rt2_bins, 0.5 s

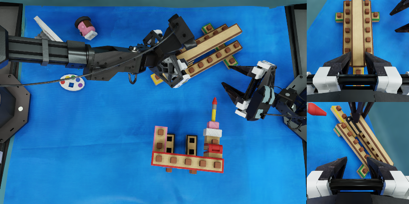R 75 -206 69, 58 70 -41, 75 -26 61, 47. L 126 -71 82, 33 -61 -72, -87 -49 2, 31. Camera -163 15 770, 23 -1 -97, 0 -100 1

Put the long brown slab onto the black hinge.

0 128 128 128 128 128 128 63 125 138 104 141 128 130 255
